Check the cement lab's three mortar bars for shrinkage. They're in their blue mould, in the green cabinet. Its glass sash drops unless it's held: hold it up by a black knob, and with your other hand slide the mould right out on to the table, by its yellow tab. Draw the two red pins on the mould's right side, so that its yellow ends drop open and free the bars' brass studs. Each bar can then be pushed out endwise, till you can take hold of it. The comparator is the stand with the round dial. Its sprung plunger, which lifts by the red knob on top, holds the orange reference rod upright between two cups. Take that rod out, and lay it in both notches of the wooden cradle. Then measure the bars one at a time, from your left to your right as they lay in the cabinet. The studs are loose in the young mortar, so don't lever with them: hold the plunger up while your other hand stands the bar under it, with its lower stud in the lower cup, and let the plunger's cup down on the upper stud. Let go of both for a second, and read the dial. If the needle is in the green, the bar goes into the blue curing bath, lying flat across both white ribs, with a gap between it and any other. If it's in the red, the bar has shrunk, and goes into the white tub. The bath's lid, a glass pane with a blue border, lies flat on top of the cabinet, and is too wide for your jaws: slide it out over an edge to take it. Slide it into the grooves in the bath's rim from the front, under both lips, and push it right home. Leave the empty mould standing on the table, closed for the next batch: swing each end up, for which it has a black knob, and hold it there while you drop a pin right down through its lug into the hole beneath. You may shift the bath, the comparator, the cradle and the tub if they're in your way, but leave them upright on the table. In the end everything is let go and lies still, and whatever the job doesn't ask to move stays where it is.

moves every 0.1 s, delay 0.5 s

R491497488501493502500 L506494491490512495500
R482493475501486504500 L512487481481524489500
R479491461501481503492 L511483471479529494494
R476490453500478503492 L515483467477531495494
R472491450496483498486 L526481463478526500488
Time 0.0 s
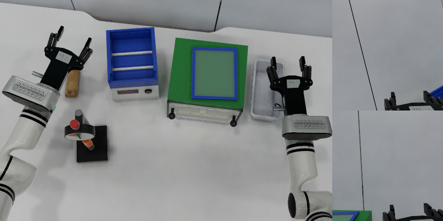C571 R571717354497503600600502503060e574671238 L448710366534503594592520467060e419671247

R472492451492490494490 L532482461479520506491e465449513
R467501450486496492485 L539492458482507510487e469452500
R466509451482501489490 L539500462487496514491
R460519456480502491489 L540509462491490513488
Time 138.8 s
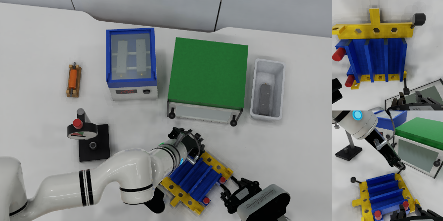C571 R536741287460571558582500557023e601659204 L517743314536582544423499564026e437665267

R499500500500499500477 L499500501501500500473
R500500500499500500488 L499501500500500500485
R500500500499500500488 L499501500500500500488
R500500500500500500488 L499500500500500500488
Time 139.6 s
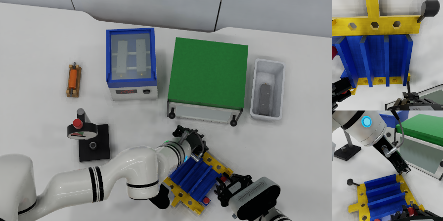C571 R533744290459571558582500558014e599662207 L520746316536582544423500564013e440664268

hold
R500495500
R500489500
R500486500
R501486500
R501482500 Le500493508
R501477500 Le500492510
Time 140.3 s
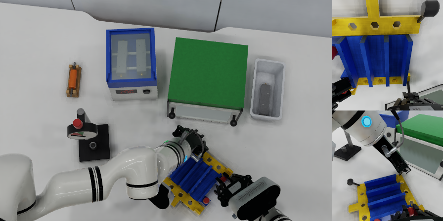C571 R533744290459571558582500558014e599661207 L520746316537582544423500564013e440664268

R500485501 L498495497
R500495501 L496491494
L493490491
L492491490
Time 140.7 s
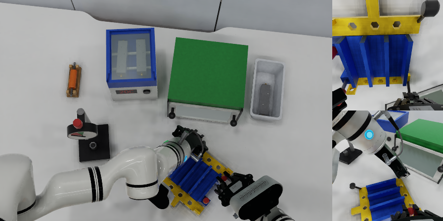C571 R533738289459571558582501558014e601660207 L519746316536582544423500563013e439664269

L492494489
L491496489e489495504
L491499488e489495504
L491500488
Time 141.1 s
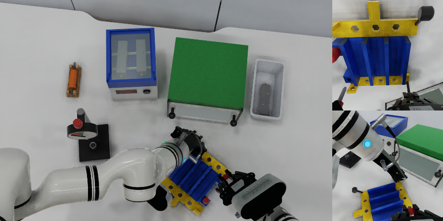C571 R533734290459571558582500558014e603658207 L518743314536582544423500564013e437662270

L492502489
L493504491
L495504493
L495504494
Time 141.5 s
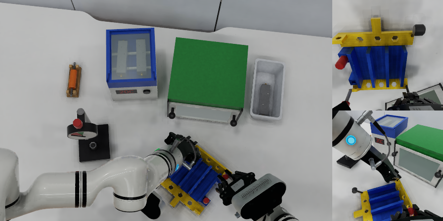C571 R533734290459571558582500558014e603658207 L514742309536582544423500564013e433662270

L497503496
L498502498
hold
hold
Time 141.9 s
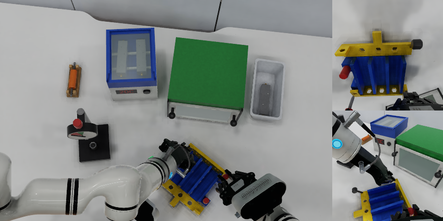C571 R533734290459571558582500558013e603658207 L512742306537582544423500564013e430663269

hold
hold
hold
hold
